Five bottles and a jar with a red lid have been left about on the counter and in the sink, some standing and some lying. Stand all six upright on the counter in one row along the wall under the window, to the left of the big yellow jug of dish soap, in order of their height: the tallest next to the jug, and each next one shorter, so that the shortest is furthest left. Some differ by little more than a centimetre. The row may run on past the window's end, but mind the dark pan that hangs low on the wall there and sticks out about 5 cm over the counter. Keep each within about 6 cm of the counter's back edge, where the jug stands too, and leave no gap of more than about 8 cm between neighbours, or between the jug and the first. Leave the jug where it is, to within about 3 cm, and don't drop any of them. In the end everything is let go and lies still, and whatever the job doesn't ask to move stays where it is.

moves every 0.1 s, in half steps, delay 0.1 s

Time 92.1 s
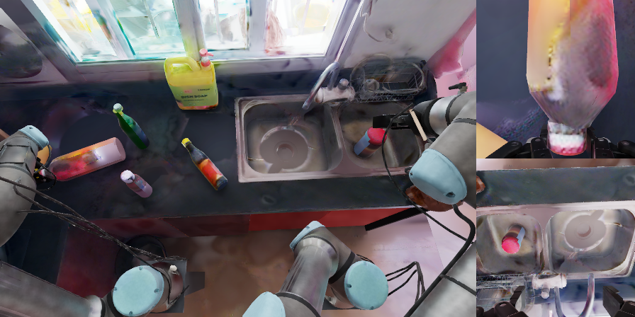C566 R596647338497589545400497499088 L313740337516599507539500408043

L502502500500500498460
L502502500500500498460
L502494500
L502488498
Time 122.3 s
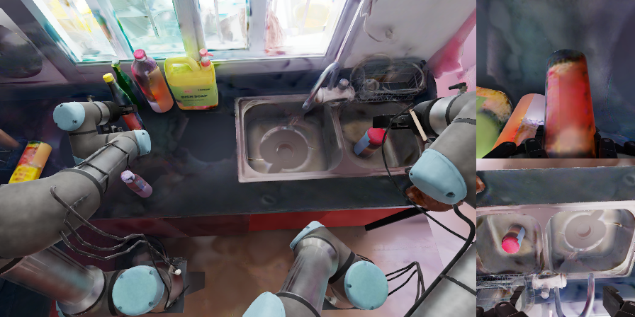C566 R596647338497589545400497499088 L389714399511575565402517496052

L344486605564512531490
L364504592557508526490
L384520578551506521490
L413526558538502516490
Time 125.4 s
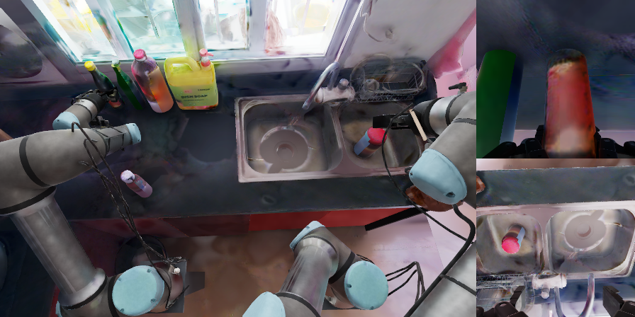C566 R596647338497589545400497499087 L364722428505549587400502505052

L502506500
hold
hold
L500502500500500500514
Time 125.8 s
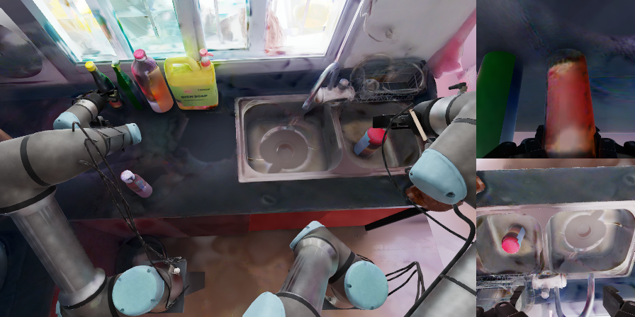C566 R596647338497589545400497499087 L364722428505549587400502505052

L500500498500500500514
L500500498500500500514
L500500498500500500514
L499496490500500500514
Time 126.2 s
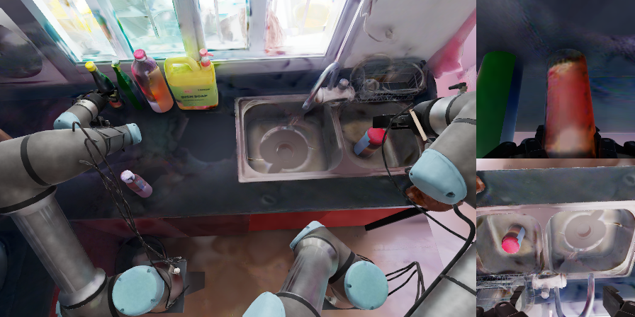C566 R596647338497589545400497499087 L365722428505548587400502505065

L498494484
L498484469
L496476457
L496466441
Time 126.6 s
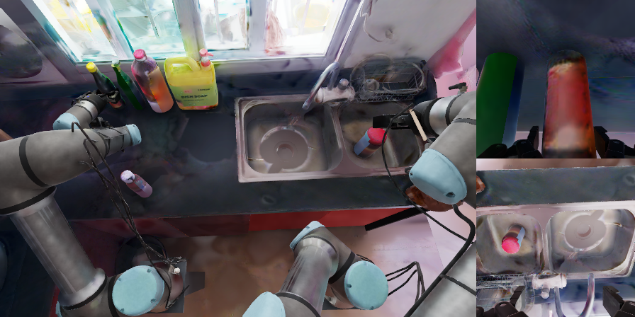C566 R596647338497589545400497499087 L365721425505549587400502505066

L496458427
L496460431
L497464437
L496474455
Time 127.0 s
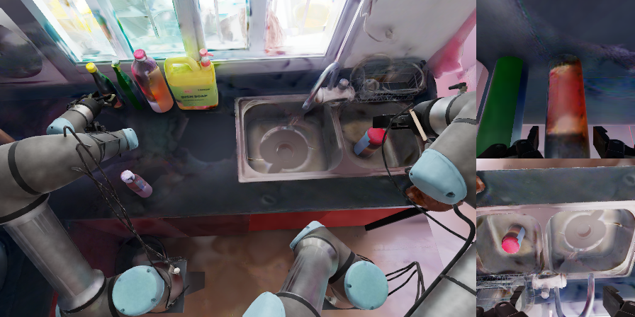C566 R596647338497589545400497499087 L364717417505549587400502505066

L498484471
L498490484
L499494492
L499496496
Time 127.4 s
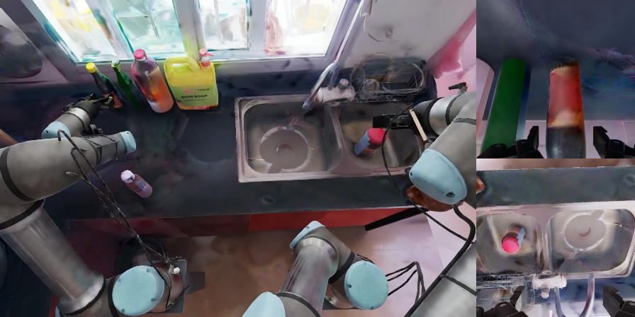C566 R596647338497589545400497499087 L364715414505549587400502505066

hold
hold
hold
hold
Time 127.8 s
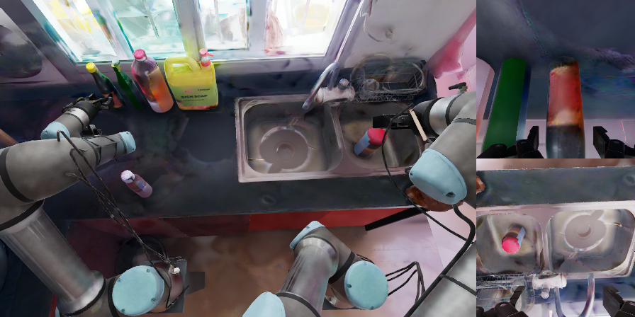C566 R596647338497589545400497499087 L364714414505549587400502505066

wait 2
L495502495499496496500
L491502491497494490500
L475504476491486475508
L463506462487478462508
L444508442480464443513
L428510425474454426513
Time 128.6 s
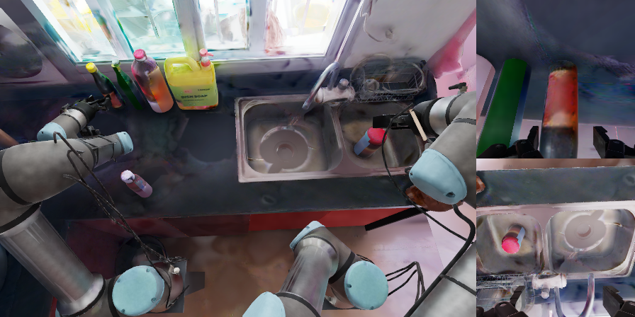C566 R596647338497589545400497499087 L361715411505552586401513498070

L414512409470442415512
L405514398467434406509
L400514391465426404510
L399516387465422402508
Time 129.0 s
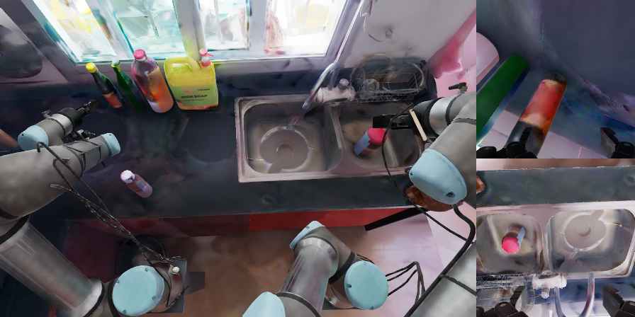C566 R596647338497589545400497499087 L350717400505561579415545471081

L397516384465418404506
L397516384465414406500
L397514384466410410500
L395512386466408412500
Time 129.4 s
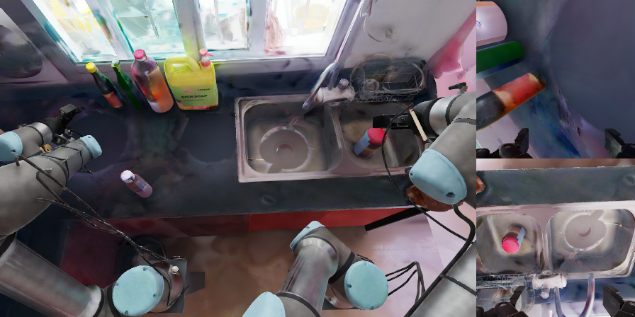C566 R596647338497589545400497499087 L338719386505570571454565439087

L395512386465406416500
L395514386465404418500
L395514386467400421500
L395514384466398425500
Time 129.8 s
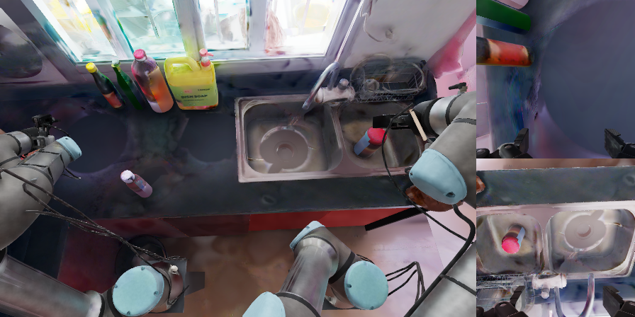C566 R596647338497589545400497499087 L325721372505578562505562422087

L395514384466394428500
L395514384465392430500
L395512384465390434500
L395512384467390437500
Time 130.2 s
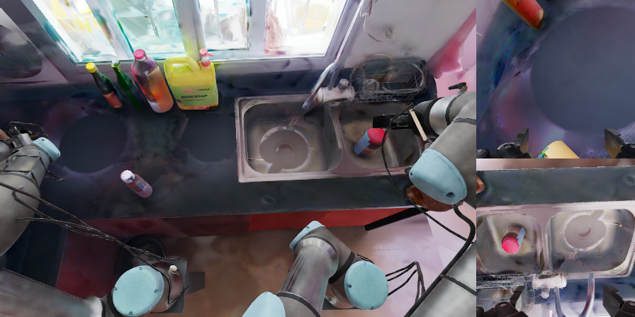C566 R596647338497589545400497499087 L312722358505585552555541428087

L397512386466390443500
L399514389467390447500
L409516400470400455500
L418514412473410462500
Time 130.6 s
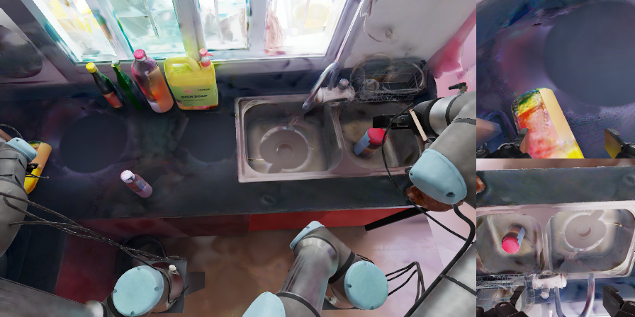C566 R596647338497589545400497499087 L300724345504591542589515458087

L437512430480430471500
L453510449485448480500
L470506468490466486500
L482506481493480493500
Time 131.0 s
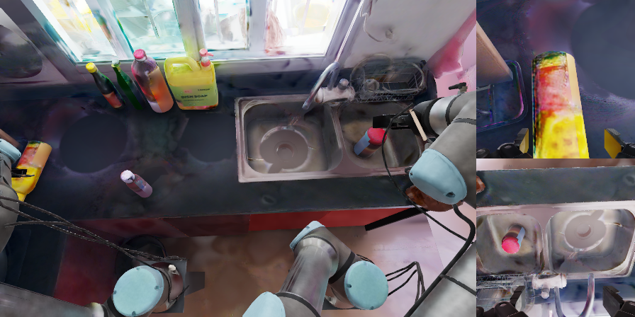C566 R596647338497589545400497499087 L293725337504594535599502483087

L489504490497490495500
L495504495498494498500
L496502497
L498502500
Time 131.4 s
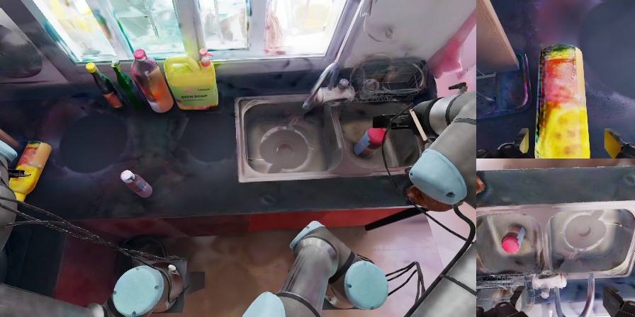C566 R596647338497589545400497499087 L292725335504594534599500488087

hold
hold
hold
hold
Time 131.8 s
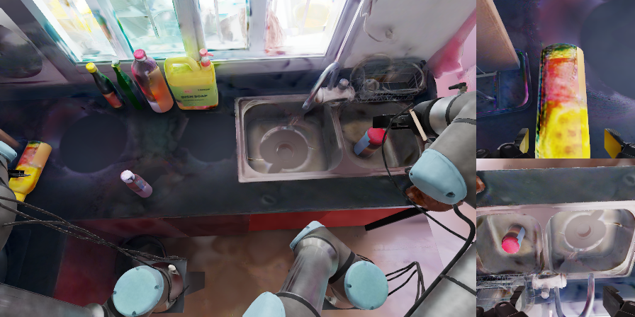C566 R596647338497589545400497499087 L292725335504594534599500489087

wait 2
L499508504
L499518506
L500540514500502500500
L501562522
L503572525
L504578527
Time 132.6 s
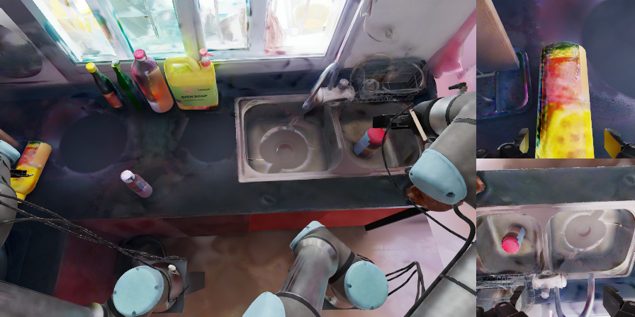C566 R596647338497589545400497499087 L291730337504594534599500488087

L505570523
L505562521
L506554517
L504550517
